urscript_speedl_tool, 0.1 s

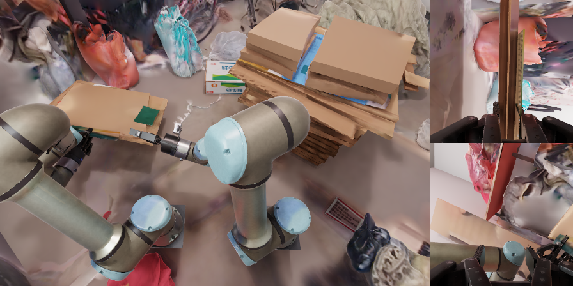R -295 804 488, -95 -23 23, -11 90 42, 56. L -549 964 585, 18 20 96, 3 -98 20, 21. Camera 1202, 1 87 49, 100 -1 0

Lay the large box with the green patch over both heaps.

speedl(in_tool([0.168, -0.251, 0.066, 0.54, -0.45, -1.40]), a=5) # right
rq_move(93) # right
speedl(in_tool([0.002, 0.235, -0.010, -0.10, 0.03, -0.03]), a=5) # left
rq_move(255) # left
